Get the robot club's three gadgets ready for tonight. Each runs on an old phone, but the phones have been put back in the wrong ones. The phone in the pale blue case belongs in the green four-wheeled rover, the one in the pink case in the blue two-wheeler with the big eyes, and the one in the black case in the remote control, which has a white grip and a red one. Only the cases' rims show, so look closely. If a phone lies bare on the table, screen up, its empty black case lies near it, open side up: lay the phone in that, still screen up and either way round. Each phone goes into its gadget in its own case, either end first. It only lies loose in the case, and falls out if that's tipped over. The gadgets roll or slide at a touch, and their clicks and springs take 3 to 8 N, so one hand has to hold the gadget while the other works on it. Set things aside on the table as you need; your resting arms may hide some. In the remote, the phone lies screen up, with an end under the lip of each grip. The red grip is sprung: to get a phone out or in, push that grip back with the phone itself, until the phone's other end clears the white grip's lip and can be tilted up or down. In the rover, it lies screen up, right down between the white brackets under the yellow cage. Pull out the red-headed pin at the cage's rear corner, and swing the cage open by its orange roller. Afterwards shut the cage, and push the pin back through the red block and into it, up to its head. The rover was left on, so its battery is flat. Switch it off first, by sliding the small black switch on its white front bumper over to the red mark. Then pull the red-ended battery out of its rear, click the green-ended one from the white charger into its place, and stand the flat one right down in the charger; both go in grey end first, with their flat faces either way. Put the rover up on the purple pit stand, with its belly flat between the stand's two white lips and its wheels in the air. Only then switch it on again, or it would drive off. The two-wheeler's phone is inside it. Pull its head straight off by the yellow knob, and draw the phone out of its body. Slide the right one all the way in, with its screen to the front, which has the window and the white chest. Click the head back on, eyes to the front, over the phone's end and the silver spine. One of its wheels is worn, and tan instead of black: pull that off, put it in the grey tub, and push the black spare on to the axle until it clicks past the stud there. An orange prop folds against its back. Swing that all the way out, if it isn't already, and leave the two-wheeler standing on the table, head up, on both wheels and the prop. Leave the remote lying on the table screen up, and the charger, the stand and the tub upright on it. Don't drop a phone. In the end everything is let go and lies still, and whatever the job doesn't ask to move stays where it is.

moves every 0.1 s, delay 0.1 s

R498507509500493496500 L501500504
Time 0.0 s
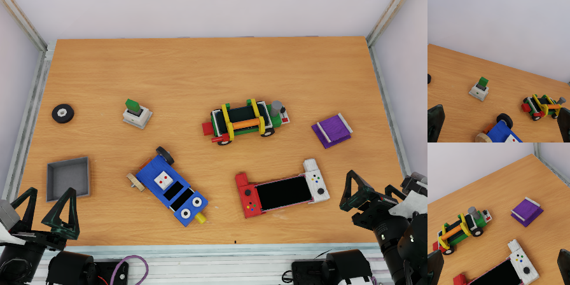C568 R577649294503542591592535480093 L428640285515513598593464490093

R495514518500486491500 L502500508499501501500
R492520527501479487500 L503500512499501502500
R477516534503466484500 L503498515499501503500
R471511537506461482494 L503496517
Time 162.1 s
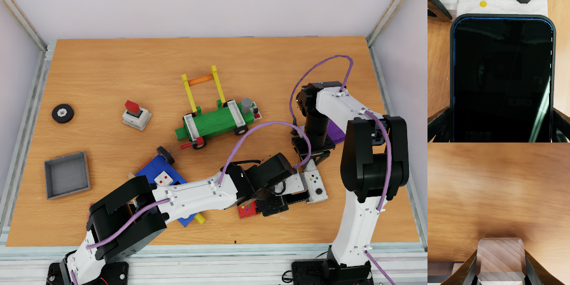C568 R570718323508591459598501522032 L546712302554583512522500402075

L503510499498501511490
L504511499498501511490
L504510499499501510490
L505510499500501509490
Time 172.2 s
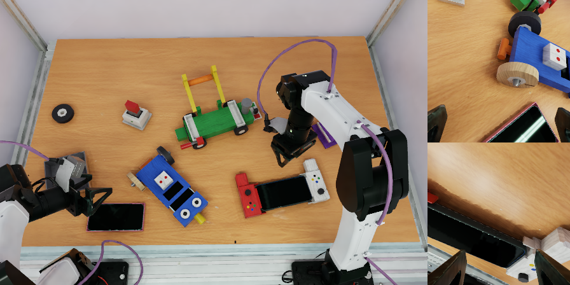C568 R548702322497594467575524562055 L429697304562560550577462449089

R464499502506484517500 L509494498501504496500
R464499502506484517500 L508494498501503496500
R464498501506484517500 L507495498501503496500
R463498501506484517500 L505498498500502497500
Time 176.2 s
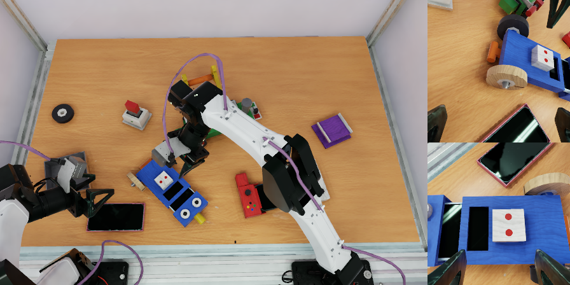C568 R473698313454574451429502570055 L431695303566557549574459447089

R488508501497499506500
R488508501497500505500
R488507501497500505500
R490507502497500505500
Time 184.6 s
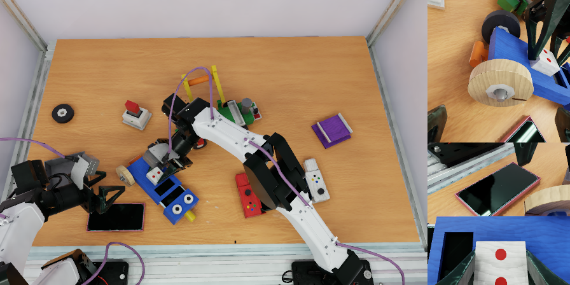C568 R460705310437549440428493569036 L436700307567557548574460446088

hold
L504504503
L508506507
L509507509499500501500
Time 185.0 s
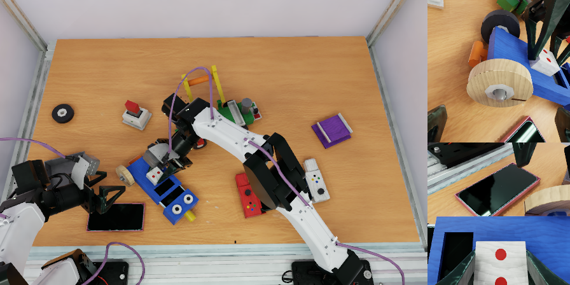C568 R460705310437549440428494569036 L438701307567557547573459445088

L505505510
L502505511
L502506509
L504507508
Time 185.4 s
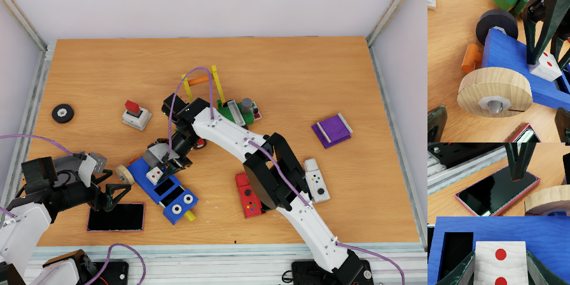C568 R460705310437549440428494569036 L440702308567558547573460445088

L504507508
L503506509
L502505509
L500503507
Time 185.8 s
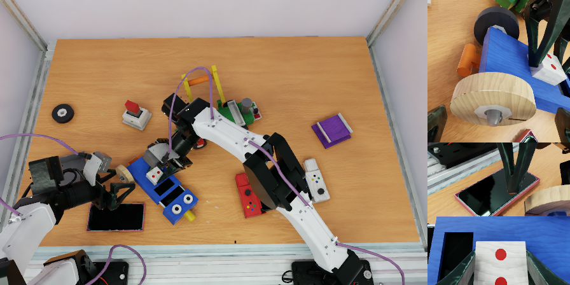C568 R460705310437549440428494570036 L442704309567558547573459445088

L499502506
L498501504
L498502503
L499502502
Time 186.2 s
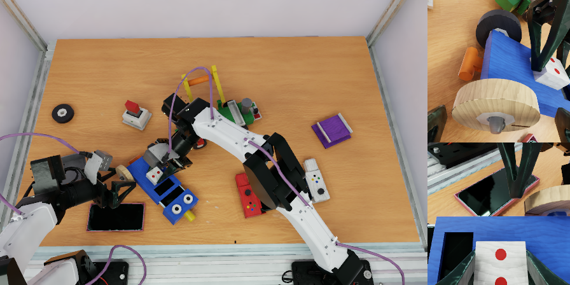C568 R460705310437549440428493570036 L442704310566558548574460446088

L499502502
L499502502
hold
hold
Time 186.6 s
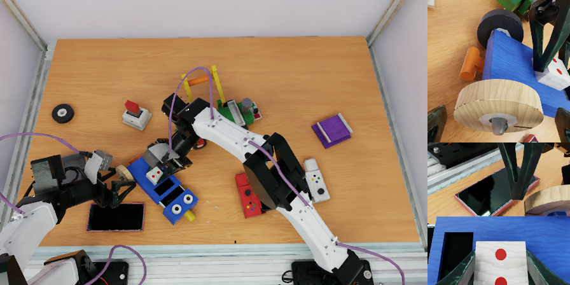C568 R460705310437549440428493570036 L442704311566558548574460446088

hold
hold
hold
L500500500500500500461
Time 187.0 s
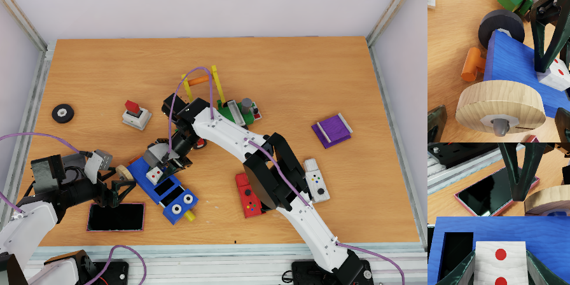C568 R460705310437549440428493570036 L441704311566558548574460446081

L500500500500500500461
L500500500500500500475
L500500499500500499487
L500500499500500499487
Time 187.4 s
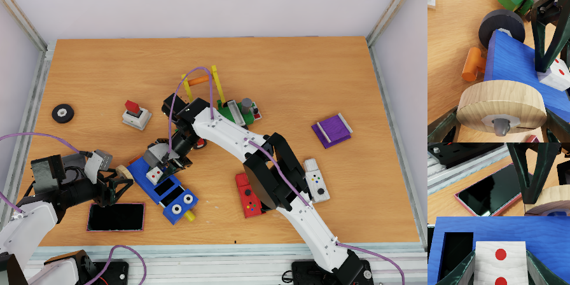C568 R460705310437549440428494570036 L441705311566558548574460446063

L500499500500500499487
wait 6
R502504503501501497490 L499501497499500500490
R505508507502502495490 L497503494498499500490
R507511509502503493490 L495504492496499500490
R508514510502504492490 L494506490495498500490
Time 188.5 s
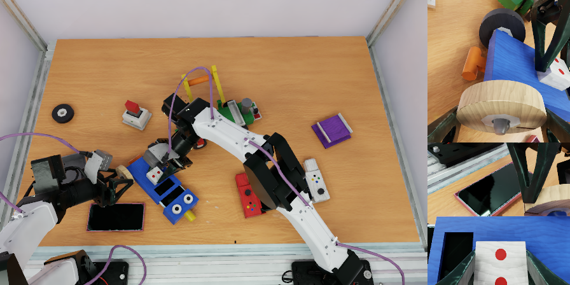C568 R460705310437550440429494570036 L441705311566558548574459447063

R510517512502505491490 L494507488494498500490
R512520515502506490490 L494508486494498501490
R513520515502506490490 L495508487494499501490
R513521516502506489490 L495509487494499502490
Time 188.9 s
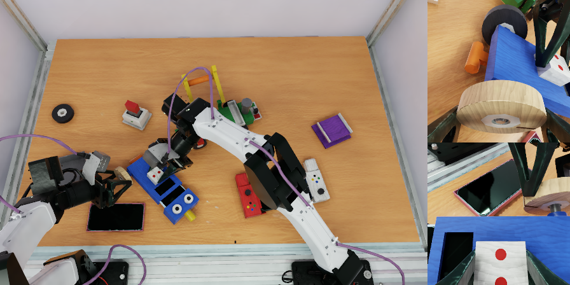C568 R460705310437551441429494570036 L440705310566558548574458448063

R513521515502506489490 L495509488494499502490
R513521515502505490490 L496509489494498502490
R508515509501503493490 L491503486496499502490
R503509502499501497490 L487497482498500501490
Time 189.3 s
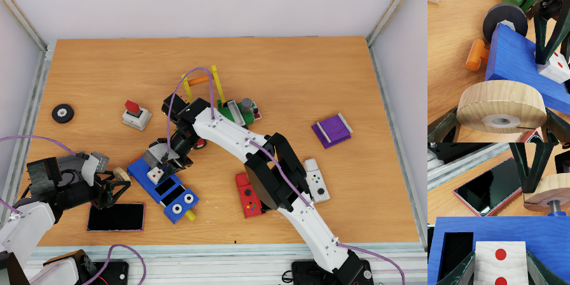C568 R460705311438552442429494570036 L439705309566557548574458448063

R499503497499499500490 L483491479500501501490
R496497493498497503490 L482486480503502502490
R496498493498497503490 L490484488505504501490
R497498495498497503490 L497485494506505500490
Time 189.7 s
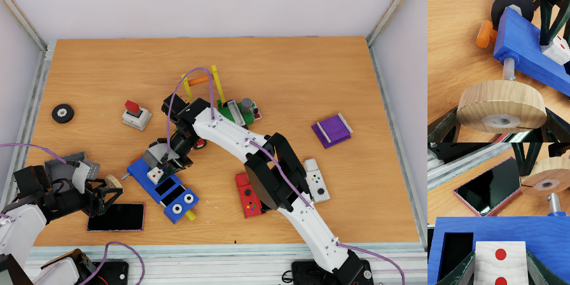C568 R460705310438552442429494570036 L433704304564560549576458451063

R497498497498498503490 L503488496504505499490
R497498497498498503490 L502490499503504499490
R497498498498498503490 L501490501503502499490
R496498498498498503490 L500490503504501499490
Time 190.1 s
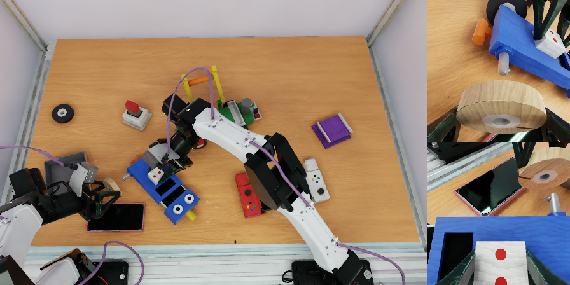C568 R461705310438552441429495570036 L434703302566559547574459447063

R496498498499498503490 L500492503503501499490
R495499499499499504490 L500494502
R496499499500499504490 L499495502
R496499499500499503490 L499498501
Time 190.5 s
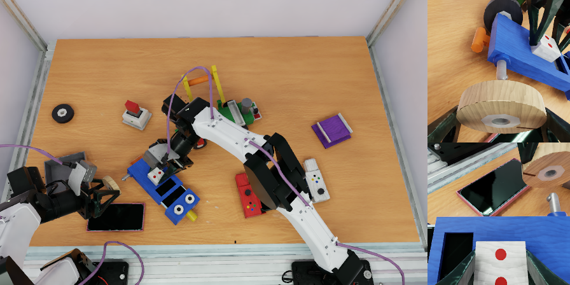C568 R460705310438551440428496570036 L434701303567557547573459446063

R496499499
R497499500
R497499500
R498500500
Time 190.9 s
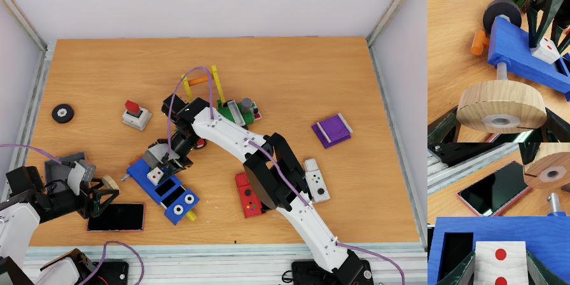C568 R460705310438550439428495569036 L434701303567557547573459446063

hold
hold
hold
hold
hold
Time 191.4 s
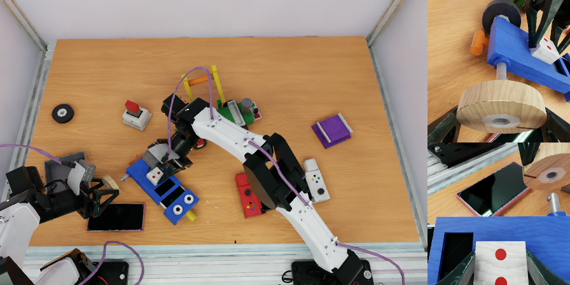C568 R460705310438550439428494569036 L434701303567557547573459446063

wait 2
L497492501498500503490
L494483501496500505490
L493482502495500506490
L493489499494500507490
L495500495490501507490
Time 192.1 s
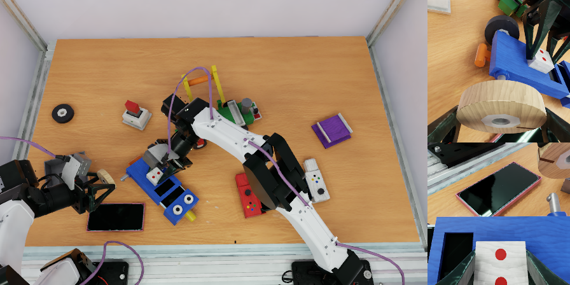C568 R460705310438550439428494569036 L432694306565559548575463445063

L494505494489501507490
L491505497489501509490
L489506498488502511490
L487508498486502513490
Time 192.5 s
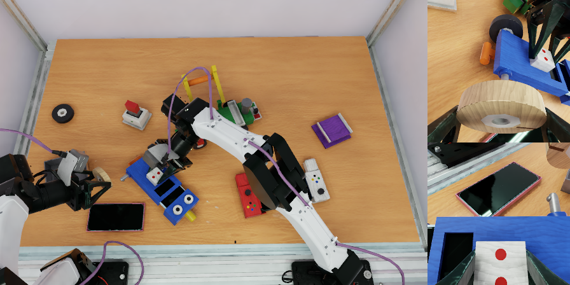C568 R460705310438550439428494569036 L429693306561566544577463448063

L486509498485503515490
L484511498483503516490
L482513497482503518490
L479514497481503519490
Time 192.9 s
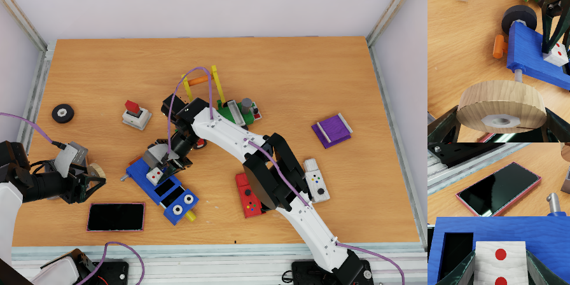C568 R460705310438550439428494569036 L425693308553577536580468450063

L476515497479503521490
L473515498478502523490
L471516498476502524490
L471516496477502525490
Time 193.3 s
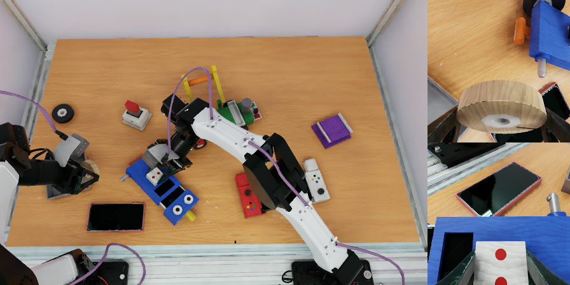C568 R460705309438550439428494569036 L420695311542588523583473451063

L471515495477501524490
L473514493478501523490
L474512493480501521490
L475511493481501521490
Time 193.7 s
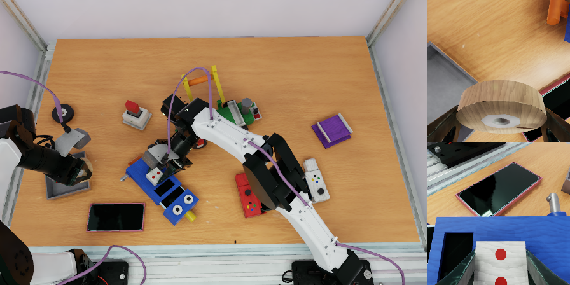C568 R460705309438550439428494569036 L412698313524597506586481453063

L476510493481501520490
L476510494481501520490
L476509495482501520490
L476508494482501520490
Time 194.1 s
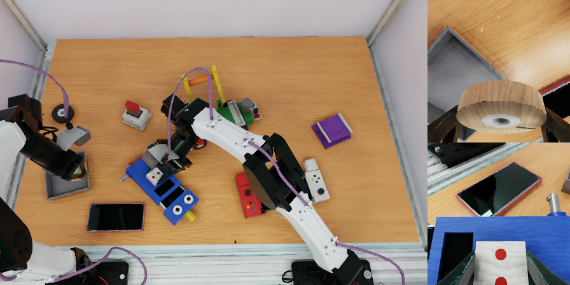C568 R460705309438550439428494569036 L407700314511599493588487454063

L476507493482502520490
L481505492485502517490
L481504492486502516490
L483503491487501515490
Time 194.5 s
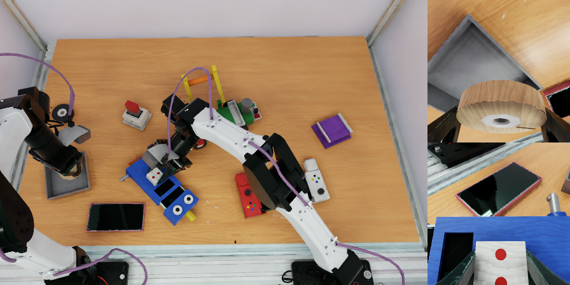C568 R460705309438550439428494569036 L404701315502599484588491454063

L482503493487502515490
L486503493489502513490
L487503492488502513490
L487502493488502513490
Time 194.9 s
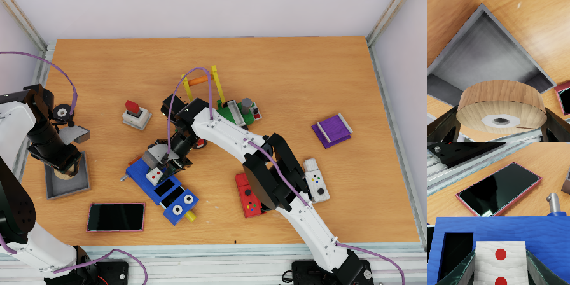C568 R460705309438550439428494569036 L401702315494597478589495454063

L485501494488502514490
L485502494488502514490
L488500492490502512490
L490499491492502510490
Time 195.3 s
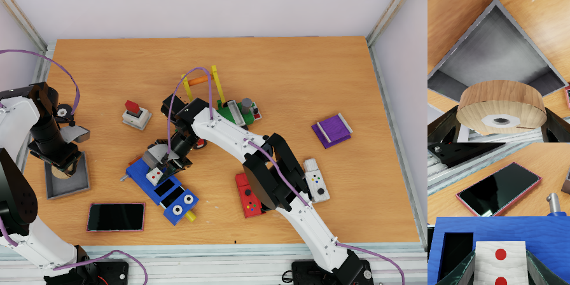C568 R460705309438550439428494569036 L399703316489596473589497454063

L493499491493502508490
L493499491493502507490
L494499492493502507490
L494499492493502507490
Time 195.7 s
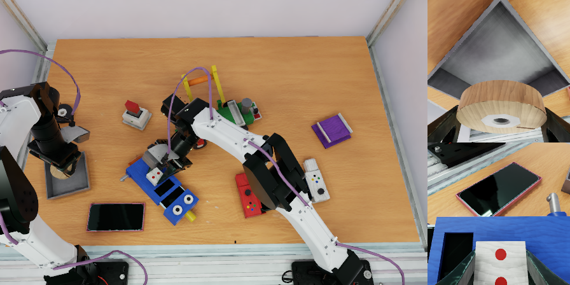C568 R460705309438550439428494569036 L398703316488595472589498454063

L494499493494501507490
L495499495496501505490
L496498497498500504490
L497499499
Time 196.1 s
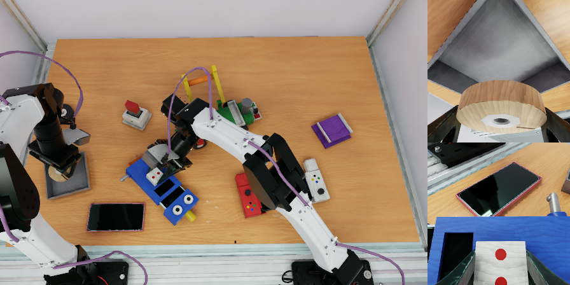C568 R460705309438550439428494569036 L397703314482593467588500453063

hold
hold
hold
hold
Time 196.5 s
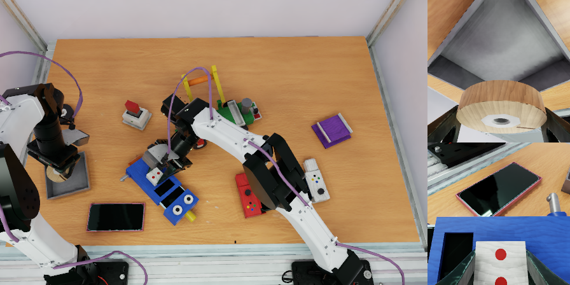C568 R460705309438550439428494569036 L397703314481593467588501453063

L501510501
L500520501
L500528501501499498490
L500533500
L500530501
L500524503503499499490
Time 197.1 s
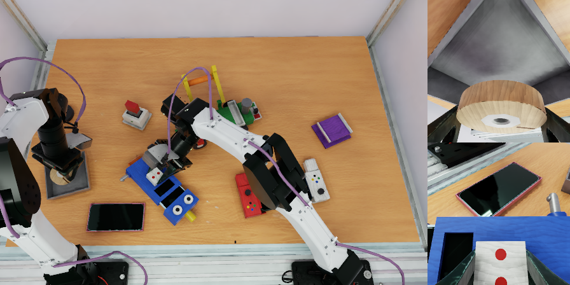C568 R460705309438550439428494569036 L397710313482592465588500453063

L500517504503499499490
L500511502503499499490
L500508501502499499516
L501507499502499498516
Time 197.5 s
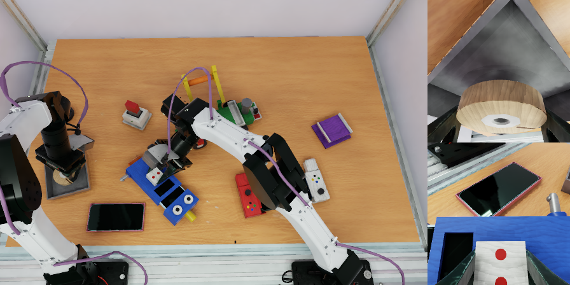C568 R460705309438550439428494569036 L397712314481592467588501453071

L501506499501499498513
L501506498
L501505499
L501504499
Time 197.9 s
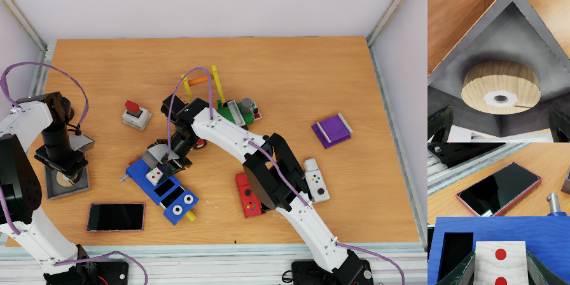C568 R460705309438550439428494569036 L397713314481593467588501453078

hold
hold
L500484500
L499467499
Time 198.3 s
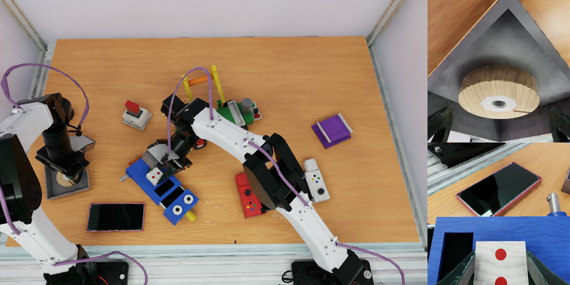C568 R460705309438550439428494569036 L397714314482593468588500453078

L496459508500505501500
L493454518500510501500
L490459529500516502500
L488467533497521503500
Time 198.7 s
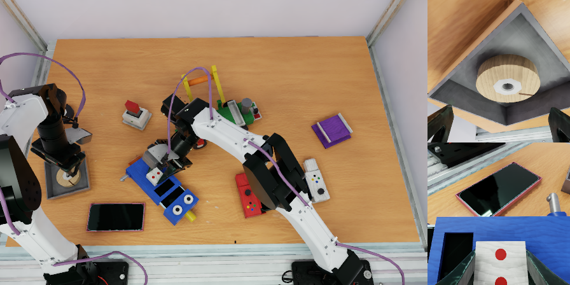C568 R460705309438550439428494569036 L395703322481594473585503448078

L490480525494520503500
L489489524492522504500
L489490527492524505500
L491488526494522505500
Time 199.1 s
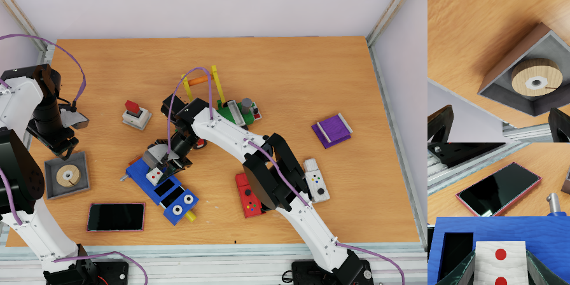C568 R460705309438550439428494569036 L391701332475593475575502434078

L489490531495523505500
L489493532494524505500
L490494527494521505500
L490499530495523505500
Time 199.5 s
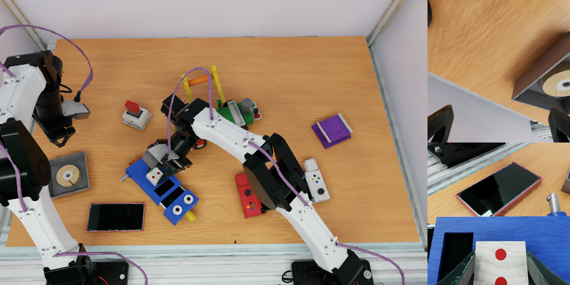C568 R460705309438550439428494569036 L388701342469593479562503422078

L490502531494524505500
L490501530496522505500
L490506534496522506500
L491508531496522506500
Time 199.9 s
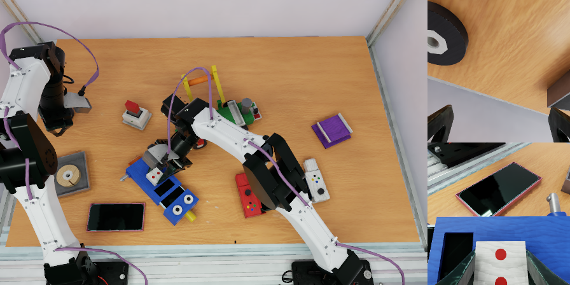C568 R460705309438550439428494569036 L385704350464592481547501412078

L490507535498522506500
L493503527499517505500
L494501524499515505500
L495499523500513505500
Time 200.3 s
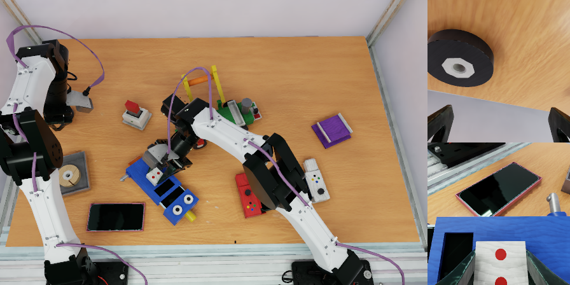C568 R460705309438550439428494569036 L383708357461591485535499406078

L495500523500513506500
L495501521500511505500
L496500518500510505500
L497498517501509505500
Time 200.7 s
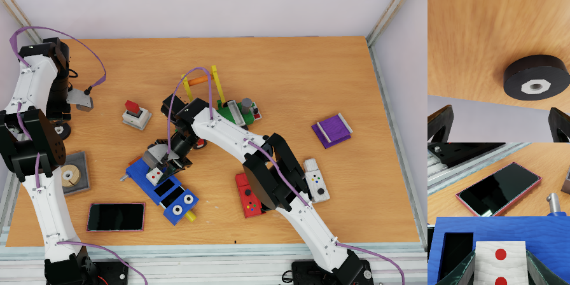C568 R460705309438550439428494569036 L381710361459591488527499404078

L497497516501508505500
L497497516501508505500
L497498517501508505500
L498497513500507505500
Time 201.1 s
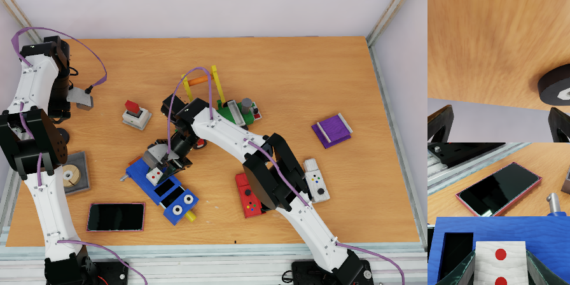C568 R460705309438550439428494569036 L380711364458590490523499403078

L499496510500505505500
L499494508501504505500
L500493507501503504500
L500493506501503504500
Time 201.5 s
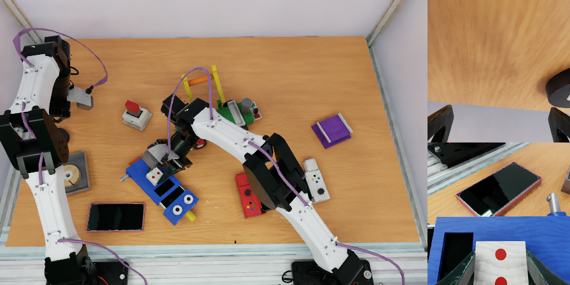C568 R460705309438550439428494569036 L380711365458590490521499402078

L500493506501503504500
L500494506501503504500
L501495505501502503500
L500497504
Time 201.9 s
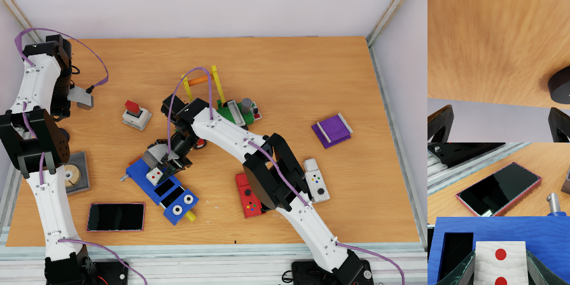C568 R460705309438550439428494569036 L380710366455589491518500402078

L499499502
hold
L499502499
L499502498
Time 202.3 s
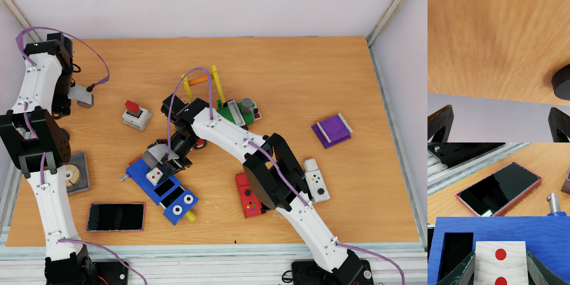C568 R460705309438550439428494569036 L380709366454588492518501402078

L499502498
L500502498
L500502498
L500502498
L500502498
L500502499
L500502484
L500503469
L500498461
L497478479507500501500
L495478490510499500500
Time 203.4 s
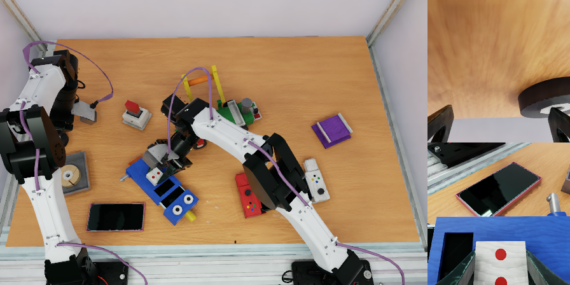C568 R460705309438550439428494569036 L382714353454588486517493402078

L494482492510499500500
L495486487507499500500
L496484487507499500500
L496481493508499500500
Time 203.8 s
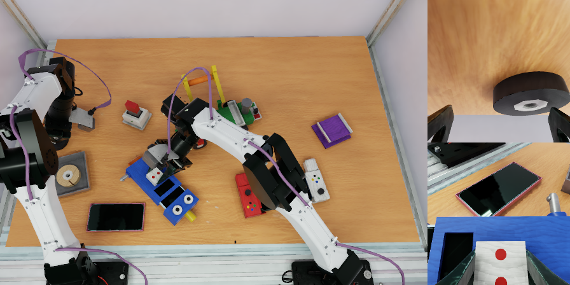C568 R460705309438550439428494569036 L382715348454588487517494402078

L496481495507499500500
L496482496507499500500
L496483495506499499500
L496484493505499499500
